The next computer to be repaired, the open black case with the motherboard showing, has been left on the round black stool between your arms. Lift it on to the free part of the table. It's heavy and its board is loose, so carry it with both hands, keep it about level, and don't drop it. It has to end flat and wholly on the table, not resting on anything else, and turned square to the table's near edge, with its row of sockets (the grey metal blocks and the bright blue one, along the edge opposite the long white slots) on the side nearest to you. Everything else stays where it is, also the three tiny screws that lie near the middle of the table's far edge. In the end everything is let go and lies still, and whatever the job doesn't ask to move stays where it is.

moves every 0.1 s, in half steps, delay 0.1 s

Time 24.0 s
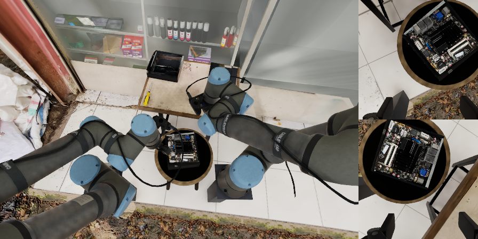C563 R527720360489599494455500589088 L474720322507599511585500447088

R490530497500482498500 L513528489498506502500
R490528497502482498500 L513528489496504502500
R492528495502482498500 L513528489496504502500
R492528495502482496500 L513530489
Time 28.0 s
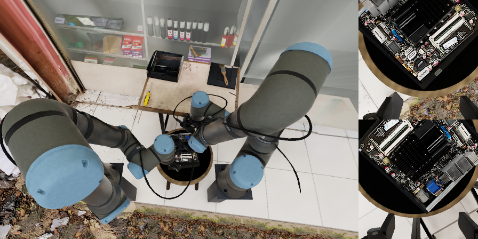C563 R519752357497600496422501563088 L486751312504600505578500438088

hold
hold
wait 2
R498510502 L500510502
R494520503500496500500 L498520504498498500500
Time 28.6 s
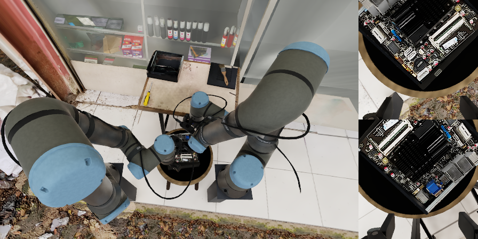C563 R519752357497600496422501563088 L486752312504600505578500438088

R496528506 L496530502
R498530506 L498530500
R501532506 L498532498
R502532504 L500532500
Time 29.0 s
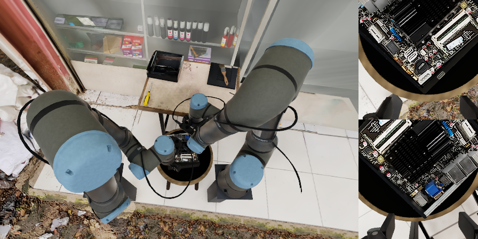C563 R518757358497600496421501561088 L486757313504600504579500439088

R504532504 L498534498
R504532504 L500532500
R506532504 L498532498
R504532504 L498532500
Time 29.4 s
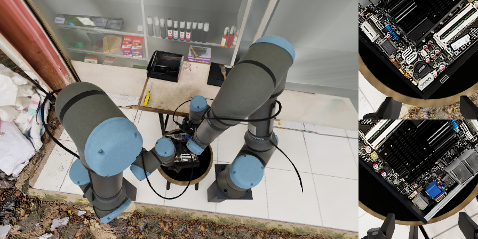C563 R518763359497600495421501561088 L486762313504600504579500439088

R504532504500500500485 L498532500500500502485
R504532504500500500485 L500532500500500502485
R503532506500500500471 L500532500500500500471
R503532506500500500485 L500532498500500500485
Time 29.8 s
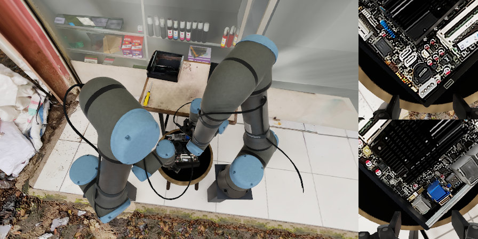C563 R519769360497600495421501561073 L486768313503600504579500439073

R503532506500500500486 L498532498500500500486
R504530504 L500532498
R500522500 L500524502
R500514496500502500500 L501514506
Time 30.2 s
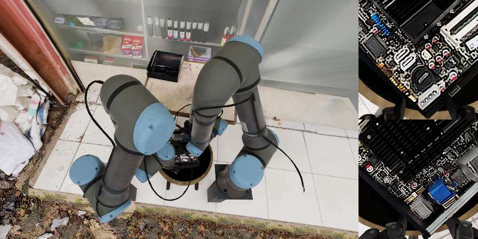C563 R520774360498600495421501561058 L486774313503600504579500439058

R500506494500506500500 L499504508500504500500
R503502492502508498500 L497502510500508500500
R507500491502512498500 L493500511500512500500
R509500487502514498500 L489500513500514500500
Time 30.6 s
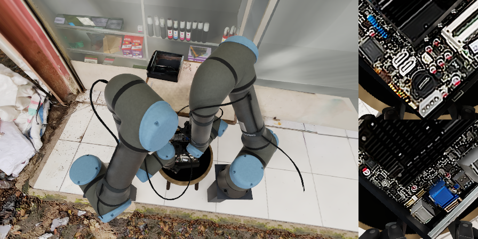C563 R520776360498600497423501564058 L486775314503600504577500436059

R513500483502520496500 L485500517502520498500
R516502481504524494500 L482500521502524498500
R520500478505528492500 L480500524502528498500
R520500476504530494500 L478498526500530498500
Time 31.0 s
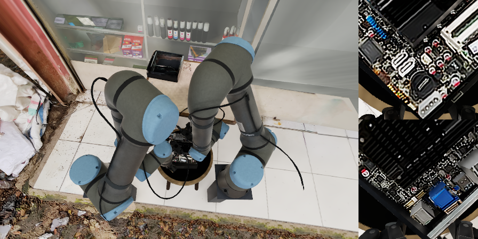C563 R522776357500600499433501574058 L483775316504600504568500426059

R516500479504524494500 L482500521500524498500
R514500481504524494500 L484500523502524498500
R514500479505526492500 L484500523502526498500
R514498479503524492500 L484498523502524498500
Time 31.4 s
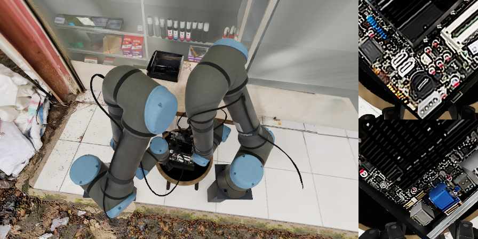C563 R525776354504600502446500584058 L479775320506600504555500416059

R512498479505522492500 L484498523500524498500
R510498479505524492500 L486500525500524498500
R508498479505524492500 L486500523500522498500
R508498479503524492500 L488500523502524498500
